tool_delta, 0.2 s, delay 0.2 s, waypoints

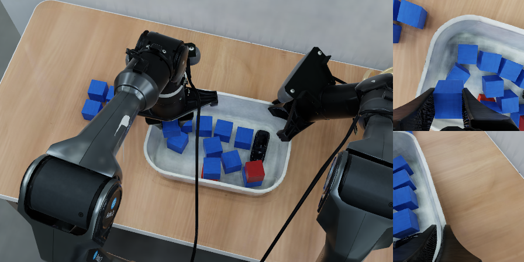R 151 890 472, -60 73 32, 57 11 82, 10. L -46 850 424, 1 100 4, 99 -2 12, 30. Camera 959, 0 90 43, 100 0 0

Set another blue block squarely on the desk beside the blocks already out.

R500500500500499500495 L546455498501503514470
